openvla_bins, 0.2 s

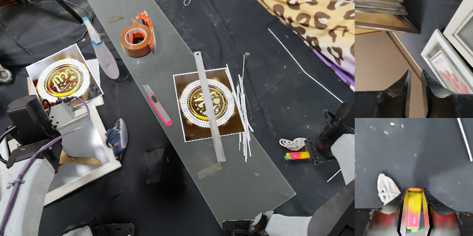R 435 116 734, 45 28 85, 13 92 -37, 21. L -447 28 627, -69 -23 68, 32 74 59, 15. Camera 762, 0 -37 -93

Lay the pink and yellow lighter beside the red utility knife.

129 128 127 128 128 128 0 128 128 128 128 128 128 48
